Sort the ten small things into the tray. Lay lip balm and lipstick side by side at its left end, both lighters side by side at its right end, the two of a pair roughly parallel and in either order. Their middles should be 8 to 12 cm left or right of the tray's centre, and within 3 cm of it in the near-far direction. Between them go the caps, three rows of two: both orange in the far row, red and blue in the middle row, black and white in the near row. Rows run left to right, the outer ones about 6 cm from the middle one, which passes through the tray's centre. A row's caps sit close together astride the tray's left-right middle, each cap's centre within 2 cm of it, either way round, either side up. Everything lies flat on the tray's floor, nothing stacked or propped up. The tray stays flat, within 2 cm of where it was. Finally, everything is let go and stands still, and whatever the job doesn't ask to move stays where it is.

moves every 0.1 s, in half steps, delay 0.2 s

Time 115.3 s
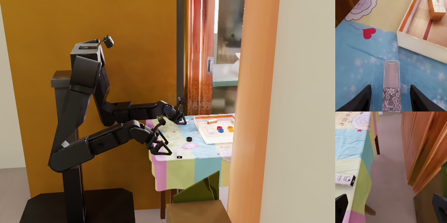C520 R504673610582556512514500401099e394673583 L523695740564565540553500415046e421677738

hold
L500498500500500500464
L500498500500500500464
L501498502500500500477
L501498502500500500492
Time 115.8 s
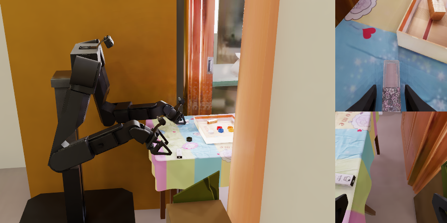C520 R504673610582556512514500401099e394673583 L523695740564565540553500415019e421677738

L501498502500500500492
L501498502500500500492
L495484498
L492468495
L508438486
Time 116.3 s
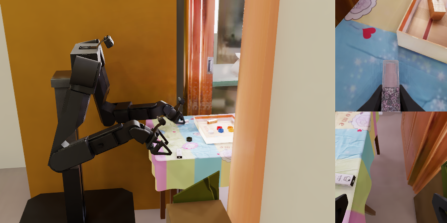C520 R504673610582556512514500401099e394673583 L523695740563567540553500415019e422677738

L528410483502504495490
L559416482503506490490
L572438486503504490490
L571468484
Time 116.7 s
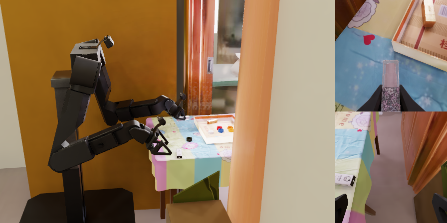C520 R504673610582556512514500401099e394673583 L528683738564566539553500415019e428675738

L545494483
L548502486
L559506486501504502490
L575506485
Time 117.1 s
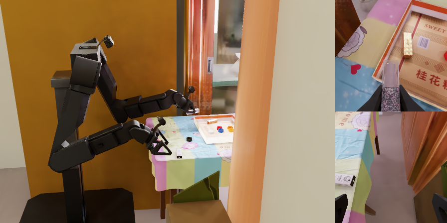C520 R504673610582556512514500401099e394673583 L538678737565564540552499415019e441671736

L552498491
L548512492
L557522493500502504490
L570524493
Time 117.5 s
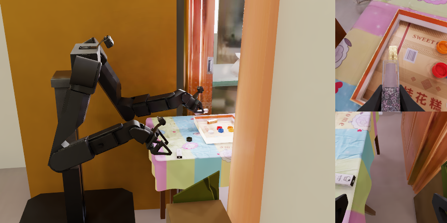C520 R504673610582556512514500401099e394673583 L551678734567564538550499414019e450666734

L548510497
L540530498499500503490
L540544498501502502490
L538550499500502506490
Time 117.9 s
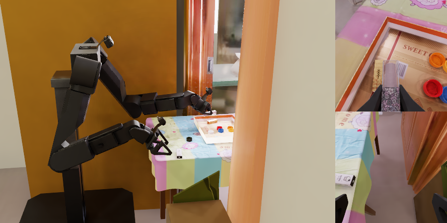C520 R504673610582556512514500401099e394673583 L562680733568564537549499413019e458661731

L526528496
L514526503
L508530504
L503526501
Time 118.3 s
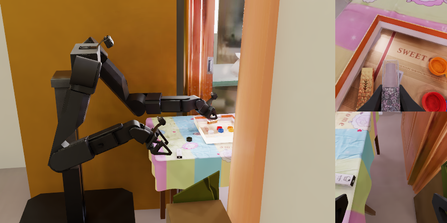C520 R504673610582556512514500401099e394673583 L568686733567564537548500412019e462659729

L503522503e507492508
L507516502e510490509
L505512509
L501516515
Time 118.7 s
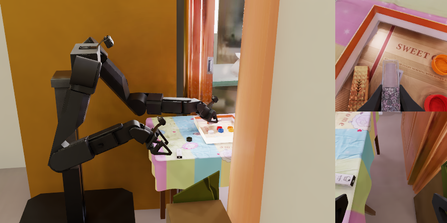C520 R504673610582556512514500401099e394673583 L570691732567566535547498412019e463658728

L501518515
L499512513
L497506514
L496502518
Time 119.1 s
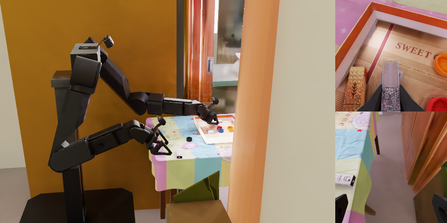C520 R504673610582556512514500401099e394673583 L570693733566566536548499412019e464657729

L496502518
L494502519
L495502515
L496502512
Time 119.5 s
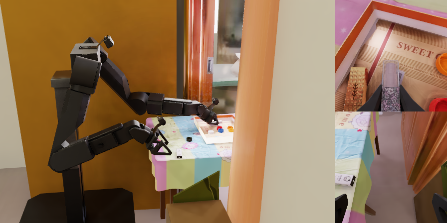C520 R504673610582556512514500401099e394673583 L570693734566566536548500412019e464657729

L497502514
L496504512
L498502511
L498500505
hold
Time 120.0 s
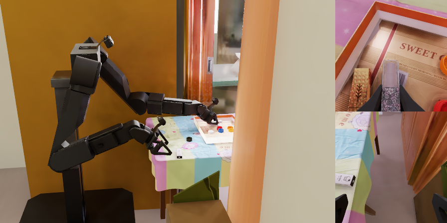C520 R504673610582556512514500401099e394673583 L570693735566566536548500412019e464657730

hold
hold
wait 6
L500500500500500500514
hold
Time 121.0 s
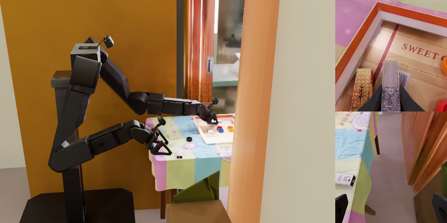C520 R504673610582556512514500401099e394673583 L569693735566565536548500412019e464657730

hold
L500500500500500500491
L500502500500500500491
L500502500500500500494
